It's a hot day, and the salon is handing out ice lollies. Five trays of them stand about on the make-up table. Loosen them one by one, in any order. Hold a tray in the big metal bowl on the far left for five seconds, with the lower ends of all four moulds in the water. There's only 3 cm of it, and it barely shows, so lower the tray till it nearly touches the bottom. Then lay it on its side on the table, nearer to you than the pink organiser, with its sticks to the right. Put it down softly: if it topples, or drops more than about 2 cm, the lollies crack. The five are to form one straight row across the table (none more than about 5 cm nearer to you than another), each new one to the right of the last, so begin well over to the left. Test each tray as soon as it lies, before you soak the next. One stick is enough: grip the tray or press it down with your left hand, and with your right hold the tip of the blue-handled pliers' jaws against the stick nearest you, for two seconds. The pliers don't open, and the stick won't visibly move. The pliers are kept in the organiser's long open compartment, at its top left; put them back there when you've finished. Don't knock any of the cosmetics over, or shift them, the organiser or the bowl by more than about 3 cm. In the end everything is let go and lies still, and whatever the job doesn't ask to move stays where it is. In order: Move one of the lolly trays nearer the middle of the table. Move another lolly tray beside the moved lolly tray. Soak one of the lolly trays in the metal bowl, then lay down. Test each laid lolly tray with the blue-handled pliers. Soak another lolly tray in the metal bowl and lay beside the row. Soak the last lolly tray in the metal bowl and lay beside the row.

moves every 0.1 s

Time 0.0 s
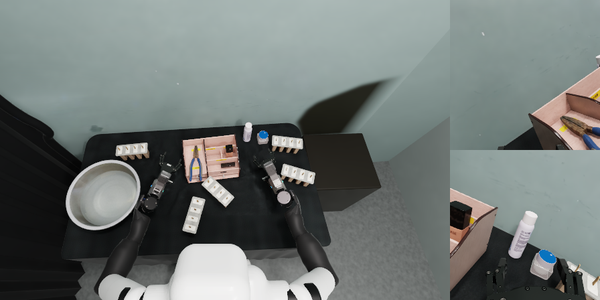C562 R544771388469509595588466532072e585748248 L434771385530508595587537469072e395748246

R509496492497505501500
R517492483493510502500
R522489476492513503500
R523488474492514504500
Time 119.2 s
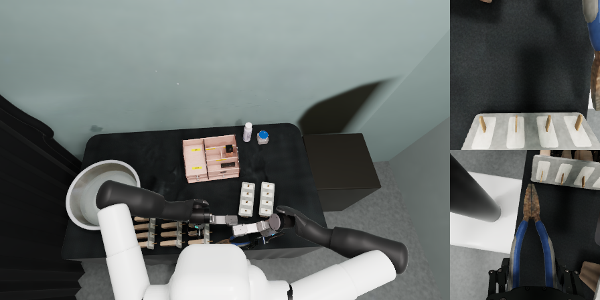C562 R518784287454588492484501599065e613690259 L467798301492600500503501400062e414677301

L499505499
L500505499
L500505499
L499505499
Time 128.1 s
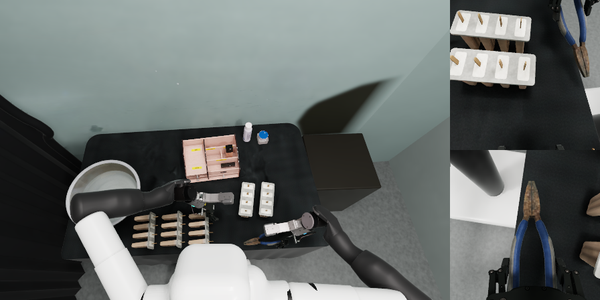C562 R551784288459591493484501599065e618691231 L490781319549587496492500400072e398678293

L521493524499502481500e492526500
L521494523498502481500
L518495522498501483500
L516496518499501486500
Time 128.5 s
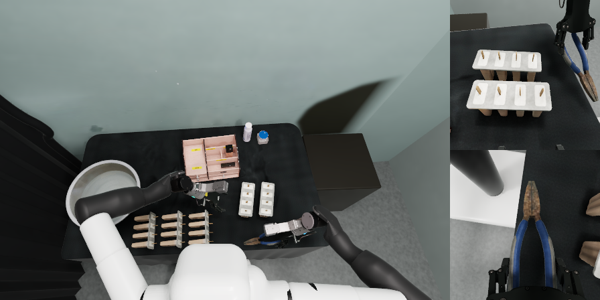C562 R551784288459591493484501599065e618691231 L499778327570571492489500401072e397687294

L513497514499501489500
L508499508499501494500
L506499507499501495500
L508497507499501494500
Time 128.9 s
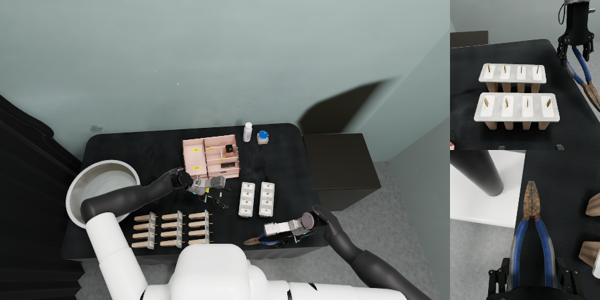C562 R551784288459591493484500599065e618691231 L502777331577563489486500401072e399692295

L507498508500500495500
L506499506500500495500
L506498505499500495500
L505499506499501496500
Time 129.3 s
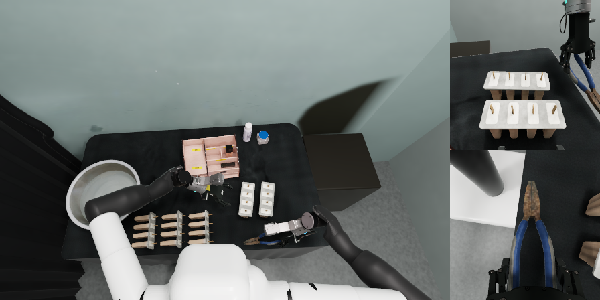C562 R551784288459591493484501599065e618691231 L505776333581558488486500401072e401695296

L506498506499501496500
L504499505500500496500
L502500502
hold
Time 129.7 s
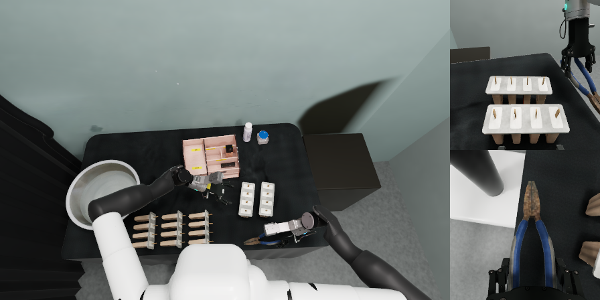C562 R551784288459591493484501599065e618691231 L506776334583555488485500401072e402697297

hold
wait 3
L505510500
L510520500
L515526498499501500500
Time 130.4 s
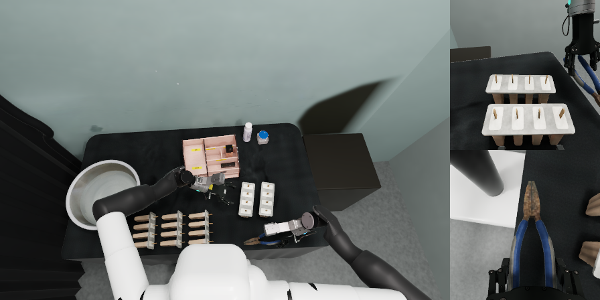C562 R551784288459591493484501599065e618691231 L509780335583554488485501401072e405700298

L517528497
L510517497
L511513497
L514512499
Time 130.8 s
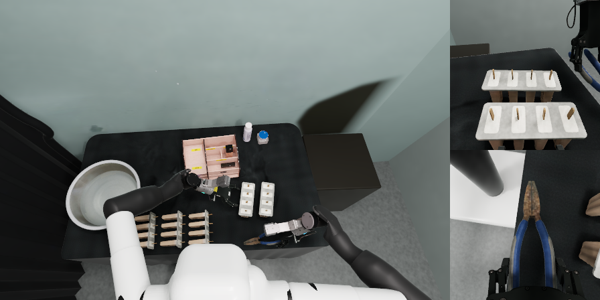C562 R551784288459591493484501599065e618691231 L514788334583554487485500401072e410705300

L514511496
L511509497
L510507498
L509506498
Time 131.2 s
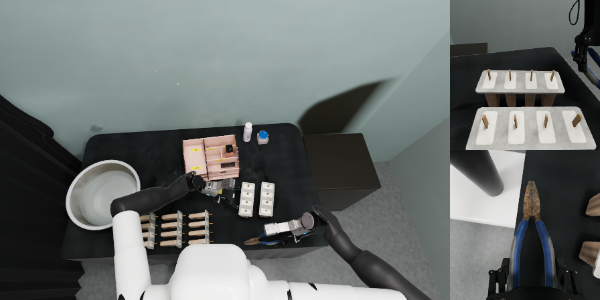C562 R551784288459591493484501599065e618691231 L519791333583554487485500401072e414708300

L506504499
L505503499
L506503499
L507504499
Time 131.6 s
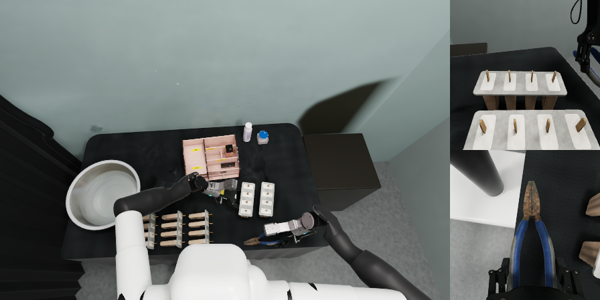C562 R551784288459591493484501599065e618691231 L521792333583554487485500401072e416709301

L507505499
L504503499
L502501499
hold
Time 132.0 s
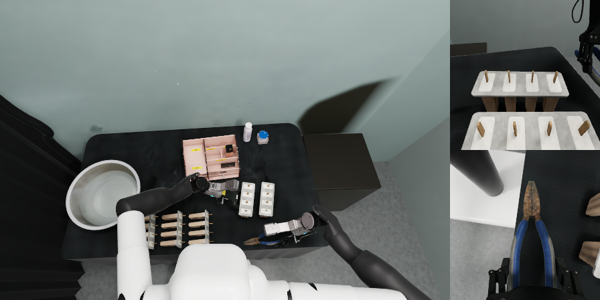C562 R551784288459591493484501599065e618691231 L523793333583554487485500401072e418710301

L500500499500501500460
L500500499500501500460
L501500500500500500460
L501500500500500500460
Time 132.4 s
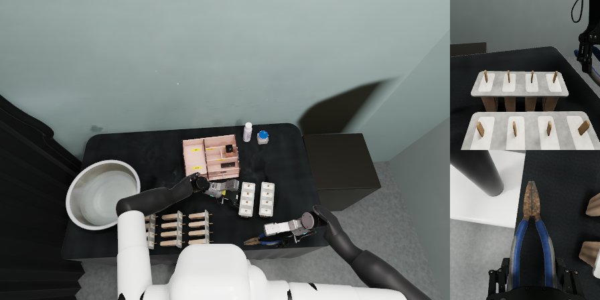C562 R551784288459591493484501599065e618691231 L523793333583554487484500401062e418710301

L500500500500500500460
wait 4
L499489500
L497478500
L479469504501494500490
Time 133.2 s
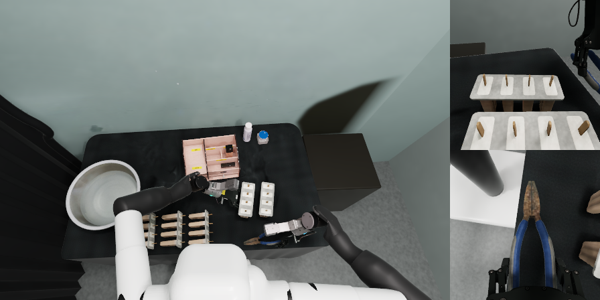C562 R551784288459591493484501599065e618691231 L522791332582555486484499401062e416708301

L461467508501489500490
L457473507500490500490
L464478504500492499490
L468480503500492499490e466490479
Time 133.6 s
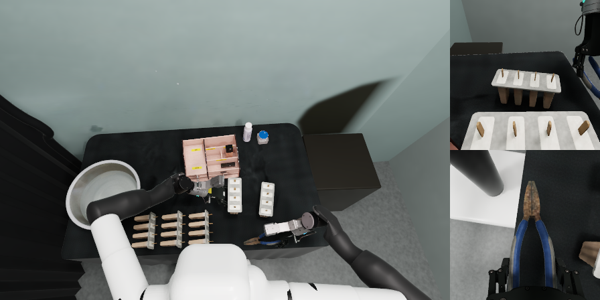C562 R551784288459591493484501599065e618691231 L505780334583556498499499400062e399698294

L478486504500494500490e477495484
L479485505501494499490
L474482503501493499490
L467480506501492500490
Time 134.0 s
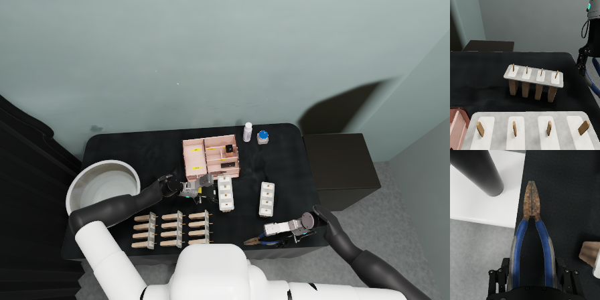C562 R551784288459591493484501599065e618691231 L495775335583556506508499400062e389695287

L478486504500495500490
L478486504500494500490
L472484503500493500490
L466481505501491500490
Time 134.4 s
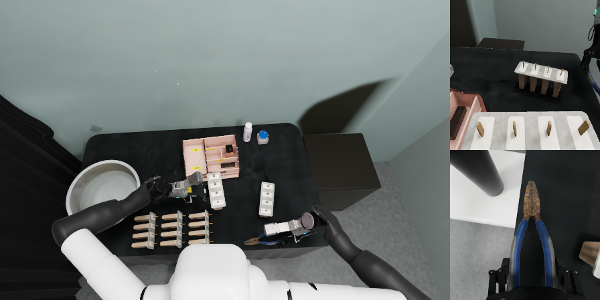C562 R551784288459591493484501599065e618691231 L484769336581556514517499401062e381692280

L478486504501494499490
L478487503501494499490
L471486503500493500490
L465485506500492500490
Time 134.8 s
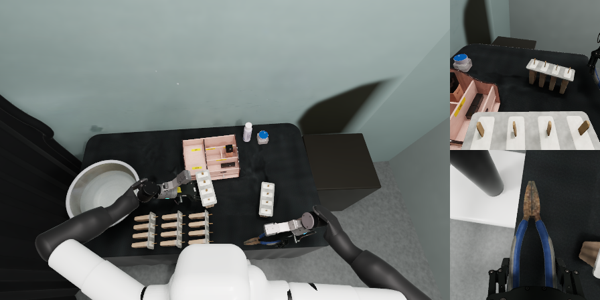C562 R551784288459591493484501599065e618691231 L473765338580556521526499404062e375689270

L477488504501494499490e488501478
L477491504501494500490e489503477
L471491503500493500490
L463491505501491499490
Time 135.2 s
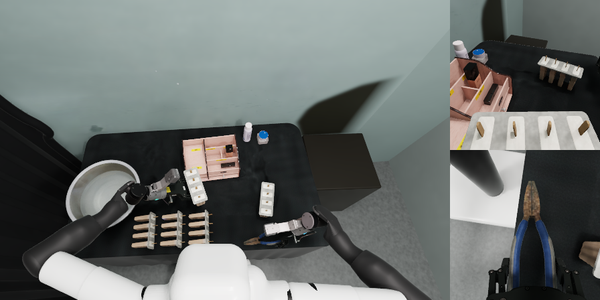C562 R551784288459591493484501599065e618691231 L462762339577557529535499406062e370689261

L476492504501494499490
L476495504500495500490
L470496504500493500490
L461496506501491500490
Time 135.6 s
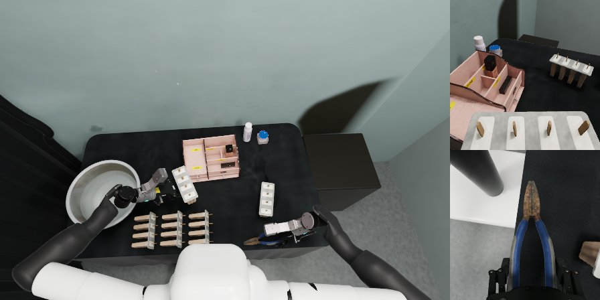C562 R551784288459591493484501599065e618691231 L450761340574557536544499410062e367689253

L474497504501494500490
L475497504501494500490
L469497504501493500490
L462497505500492500490
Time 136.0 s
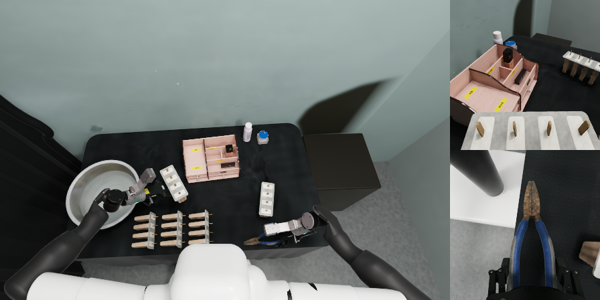C562 R551784288459591493484501599065e618691231 L438761342571557542552500414062e366689246

L474497504500494500490
L474497504501494500490
L468497504501493499490
L461498505501491500490
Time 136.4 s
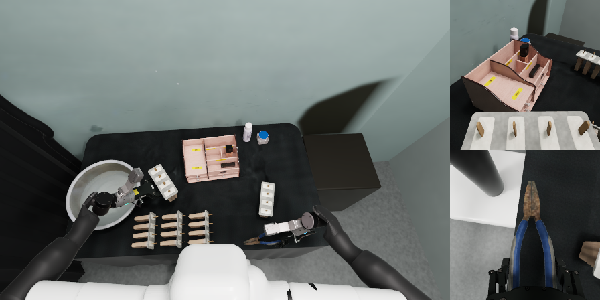C562 R551784288459591493484501599065e618691231 L426761343566557549559500420062e365689241

L474498504500494500490
L475498503500494500490
L469497504501493500490
L461497505501491500490
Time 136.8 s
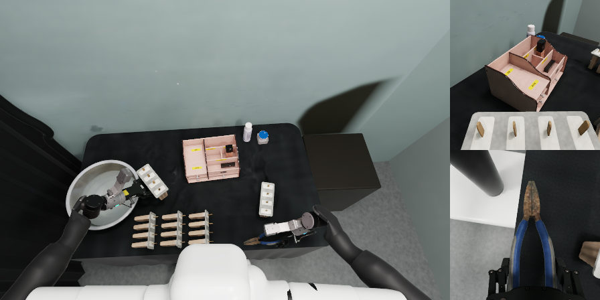C562 R551784288459591493484501599065e618691231 L414761344561557555567500425062e365689236

L474497504501494499490
L474497504501494500490
L469498504500493500490
L461498504500491500490
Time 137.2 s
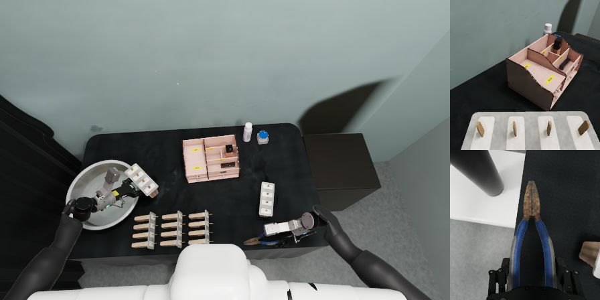C562 R551784288459591493484501599065e618691231 L403761346556557560573500432062e365689234

L474497503501494500490
L474498503501494500490
L468498504500493500490
L460500504500491500490
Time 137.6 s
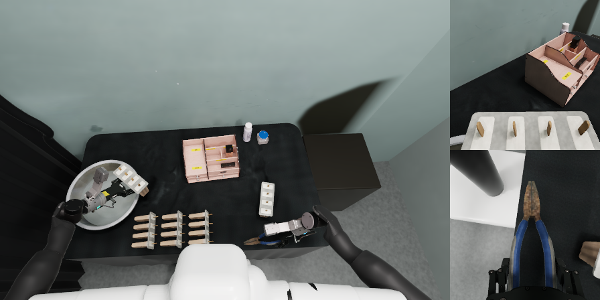C562 R551784288459591493484501599065e618691231 L390761347550558565579500439062e365689232

L474499503501494500490
L475503503500494500490
L469506504500493500490
L463508504500491500490
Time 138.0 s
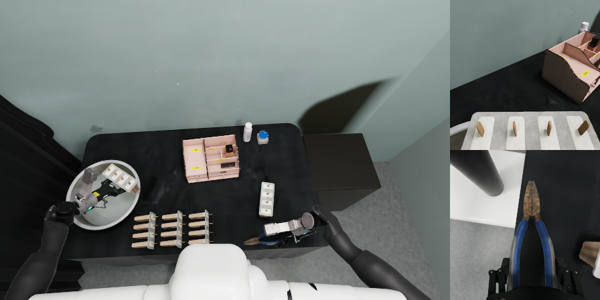C562 R551784288459591493484501599065e618691231 L378763348543558569585500447062e365689232

L477505503500494500490
L480510503501495500490
L475515504501493500490
L468521502499491501490
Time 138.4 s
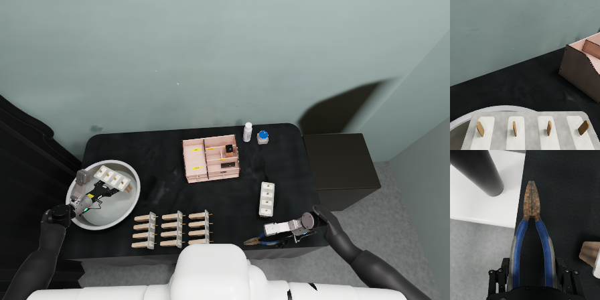C562 R551784288459591493484501599065e618691231 L368768349536558573590500456062e365689235

L481512501500495500490
L484515502500496500490
L480521503500494500490
L476526502500493501490
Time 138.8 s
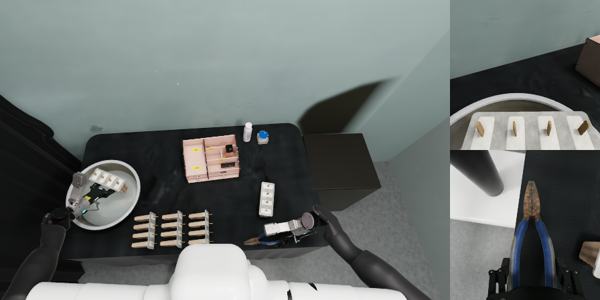C562 R551784288459591493484501599065e618691231 L360776350530557576593500464062e365690240

L482525501500495500490
L489524501499497500490e502512512
L492521500499498500490e502513509
L494513501
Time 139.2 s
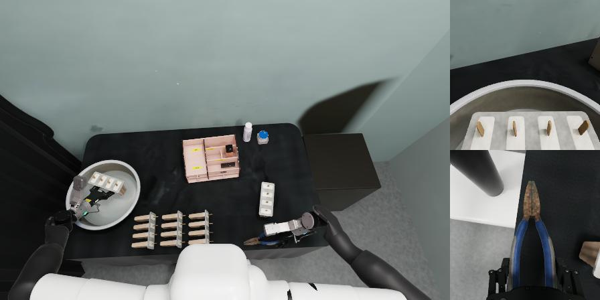C562 R551784288459591493484501599065e618691231 L355785350527558577595499468062e366694246

L497511500
L499508502
L500508501
L499507501
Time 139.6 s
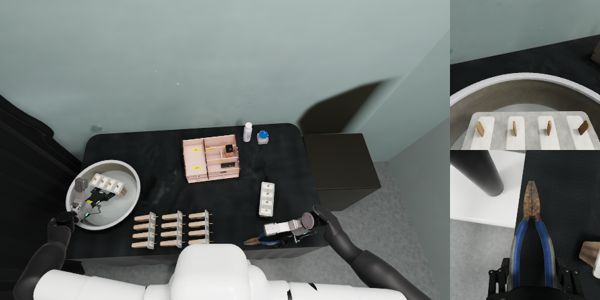C562 R551784288459591493484501599065e618691231 L355788350526558577595499468062e366696248

L499506501
L500506501
L500506501
L499504502
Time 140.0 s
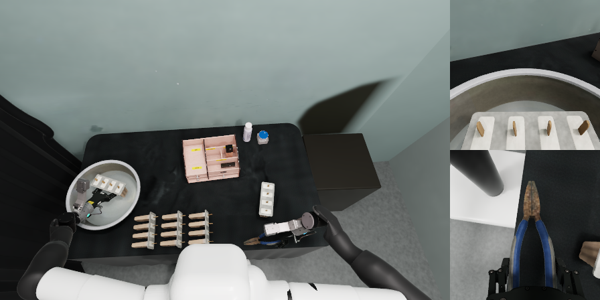C562 R551784288459591493484501599065e618691231 L355791351526558577595499468062e367698250

L499501501
hold
L499498501
L499498501
L499498502
L499498501
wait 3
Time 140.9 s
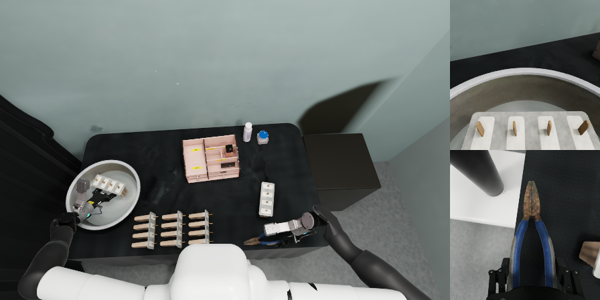C562 R551784288459591493484501599065e618691231 L355792351526558577595499468062e367698250

hold
hold
hold
hold
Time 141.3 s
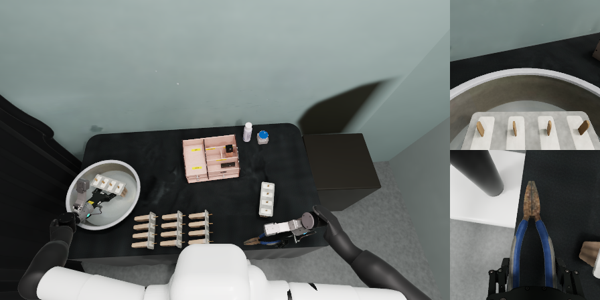C562 R551784288459591493484501599065e618691231 L355792351526558577595499468062e367698250

hold
hold
hold
hold
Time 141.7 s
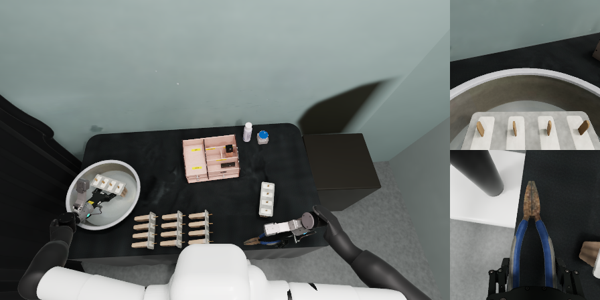C562 R551784288459591493484501599065e618691231 L355792351526558577595499468062e367698250

hold
hold
hold
hold
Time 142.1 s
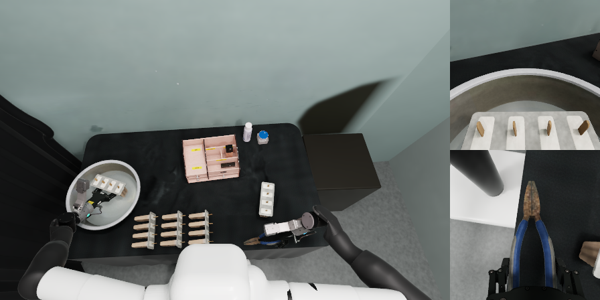C562 R551784288459591493484501599065e618691231 L355792351526558577595499468062e367698250

hold
hold
hold
hold
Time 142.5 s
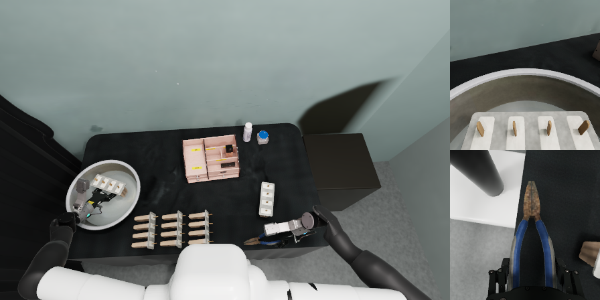C562 R551784288459591493484501599065e618691231 L355792351526558577595499468062e367698250

hold
hold
hold
hold
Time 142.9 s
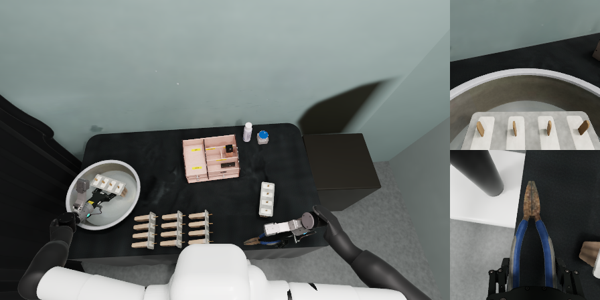C562 R551784288459591493484501599065e618691231 L355792351526558577595499468062e367698250

hold
hold
hold
hold
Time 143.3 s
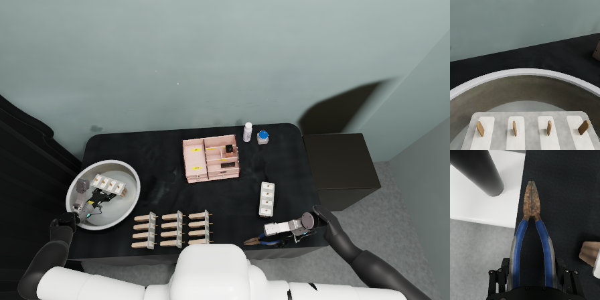C562 R551784288459591493484501599065e618691231 L355792351526558577595499468062e367698250

hold
hold
hold
hold
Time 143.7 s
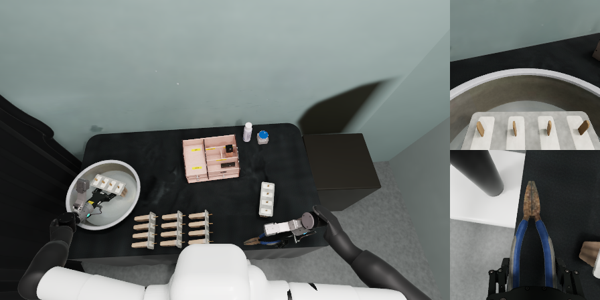C562 R551784288459591493484501599065e618691231 L355792351526558577595499468062e367698250

hold
hold
hold
hold
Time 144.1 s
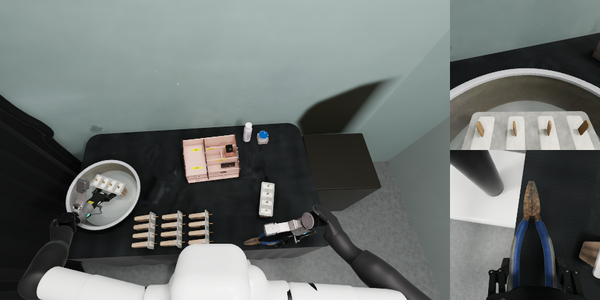C562 R551784288459591493484501599065e618691231 L355792351526558577595499468062e367698250

hold
hold
hold
hold
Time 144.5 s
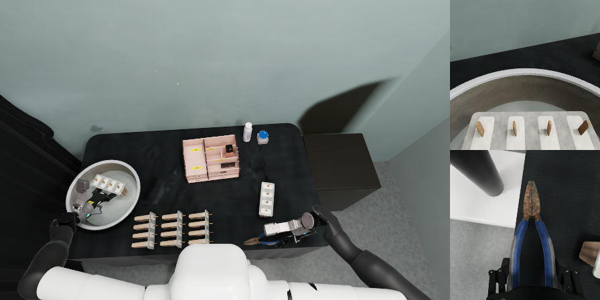C562 R551784288459591493484501599065e618691231 L355792351526558577595499468062e367698250

hold
hold
hold
hold
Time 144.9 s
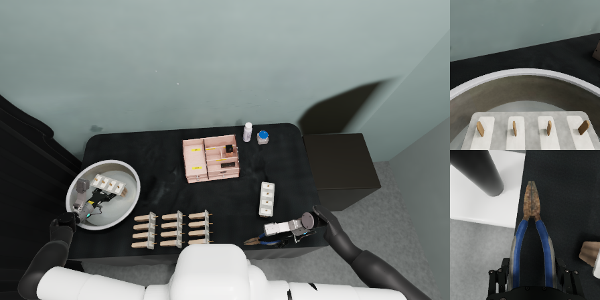C562 R551784288459591493484501599065e618691231 L355792351526558577595499468062e367698250

hold
hold
hold
hold
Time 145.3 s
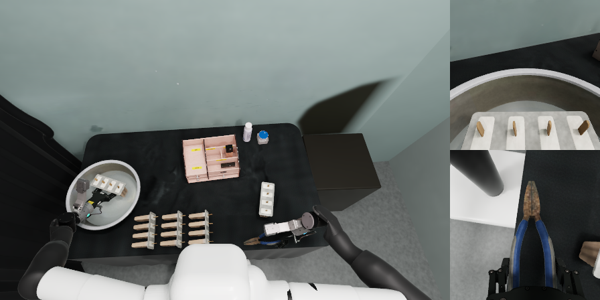C562 R551784288459591493484501599065e618691231 L355792351526558577595499468062e367698250

hold
hold
hold
hold
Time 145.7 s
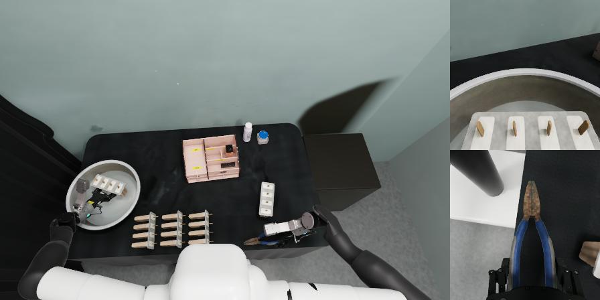C562 R551784288459591493484501599065e618691231 L355792351526558577595499468062e367698250

hold
hold
L500486500
L500472500
L507458500499501501490
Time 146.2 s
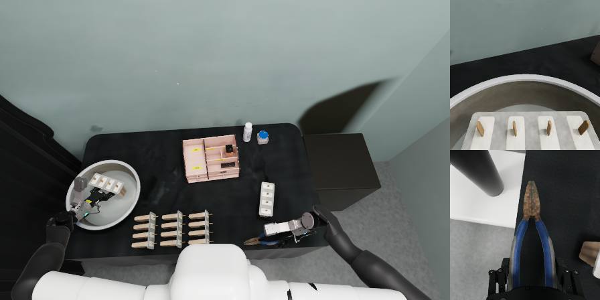C562 R551784288459591493484501599065e618691231 L355785350526560576595500468062e366694245

L516452497498504501490
L528449495497508501490
L535453492494510503490
L537463493495510503490
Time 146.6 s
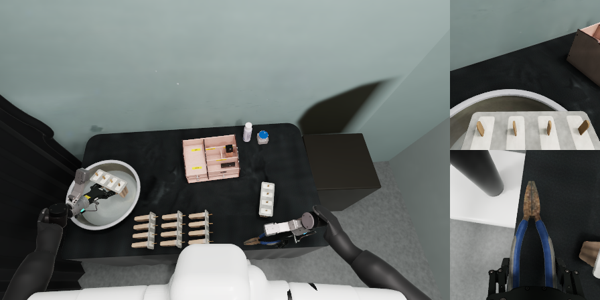C562 R551784288459591493484501599065e618691231 L366768346532567567590500457062e365688233

L534472495497509502490
L532481492496508502490
L521488495497505501490
L523492495497505501490
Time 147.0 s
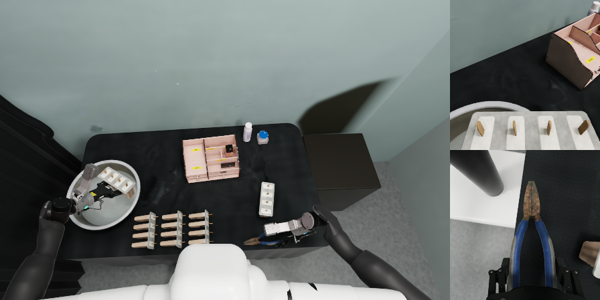C562 R551784288459591493484501599065e618691231 L377761343536571560586500449062e365688228

L529495490496507503490
L537493490496509503490
L523495494497505502490
L524498493497505502490
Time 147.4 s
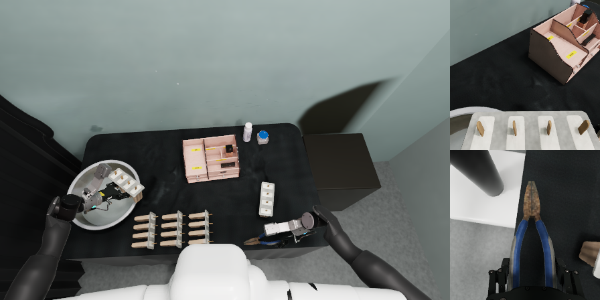C562 R551784288459591493484501599065e618691231 L388760339538575553581500441062e365687227

L529500490496506503490
L537500489496508503490
L524499494498505502490
L525500494497505502490
